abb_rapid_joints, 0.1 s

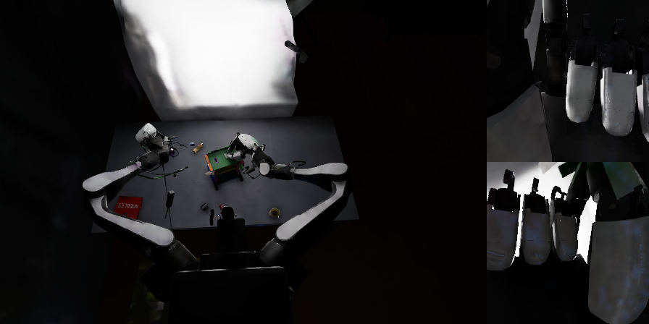R joints -32 -68 55 -126 -40 114, 456 -3 144, 3 97 -24, -100 3 -1, 0, tips 40 85 66, 40 60 72, 24 76 9, 40 74 -4, 55 73 -17. L joints 23 -59 69 -104 -62 111, 551 301 135, 64 -51 -58, 64 77 3, 24, tips 33 -96 72, 32 -46 74, 19 -71 12, 33 -72 -1, 47 -71 -13. Camera -169 -33 1194, 48 -3 -88, -4 -100 1
T_ROB_R: MoveAbsJ [-32.0,-67.9,55.3,-125.9,-40.4,114.5], vmax, fine, tool0;
T_ROB_R: g_MoveTo 0.0;
T_ROB_R: Set_thumb [39.9,85.1,65.8];
T_ROB_R: Set_index [40.4,60.2,71.9];
T_ROB_R: Set_middle [23.8,75.8,8.7];
T_ROB_R: Set_ring [40.0,74.4,-4.0];
T_ROB_R: Set_little [54.9,72.5,-16.8];
T_ROB_L: MoveAbsJ [22.9,-58.6,68.8,-104.1,-61.5,110.7], vmax, fine, tool0;
T_ROB_L: g_MoveTo 24.1;
T_ROB_L: Set_thumb [32.7,-95.8,72.0];
T_ROB_L: Set_index [32.2,-45.5,74.3];
T_ROB_L: Set_middle [18.8,-71.1,11.6];
T_ROB_L: Set_ring [33.1,-72.0,-1.0];
T_ROB_L: Set_little [47.2,-71.1,-13.4];

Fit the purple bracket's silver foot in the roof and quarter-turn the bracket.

T_ROB_R: MoveAbsJ [-34.2,-68.2,55.3,-125.6,-38.0,112.3], vmax, fine, tool0;
T_ROB_R: Set_thumb [40.1,85.4,65.8];
T_ROB_R: Set_index [40.4,60.5,71.8];
T_ROB_R: Set_middle [23.8,75.8,8.8];
T_ROB_L: MoveAbsJ [26.7,-60.8,70.0,-103.5,-59.6,105.7], vmax, fine, tool0;
T_ROB_L: g_MoveTo 30.1;
T_ROB_L: Set_thumb [32.7,-95.2,71.8];
T_ROB_L: Set_index [32.2,-45.6,74.3];
